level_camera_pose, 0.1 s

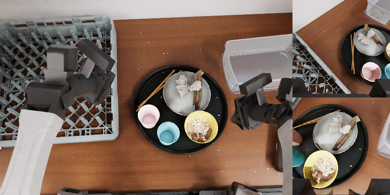R 280 754 218, -41 80 43, 85 17 50, 30. L -138 650 280, 44 73 52, 75 2 -66, 37. Camera 902, -2 93 36, 100 2 0
R570689304459580543585517550030 L465663320544573552575502434037

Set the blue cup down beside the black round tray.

R569693300454581536582524551030 L472668317552579533556498417037
